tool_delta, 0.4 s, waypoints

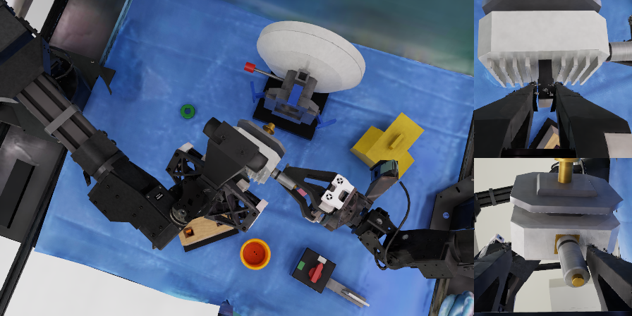R 89 698 114, -81 3 59, -3 100 -9, 56. L 2 678 120, 40 79 46, 79 -4 -61, 12. Camera 911, 0 98 20, 100 0 0

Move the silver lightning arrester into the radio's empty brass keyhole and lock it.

R498506480497499500502 L502499499501501501488
